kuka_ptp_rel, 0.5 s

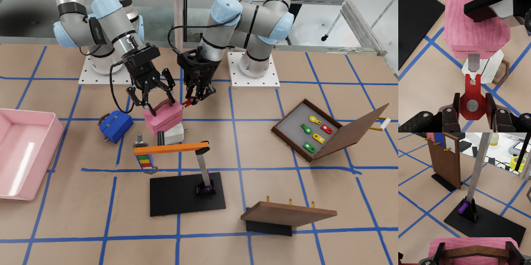R joints 102 -99 135 -174 -71 -18, 456 -53 284, 60 47 -65, 62 -79 0, 71. L joints -110 -81 -122 -49 79 29, 379 38 234, 20 -28 -94, -79 -61 1, 33. Camera 866 12 838, -50 7 -86, 3 100 6

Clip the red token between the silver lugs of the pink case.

R: PTP_REL {A1 -0.01, A2 0.00, A3 0.00, A4 -0.08, A5 -0.07, A6 -0.01}
R: GRIP(31.3)
L: PTP_REL {A1 0.31, A2 0.69, A3 -0.72, A4 0.22, A5 0.01, A6 0.28}
L: GRIP(0.0)
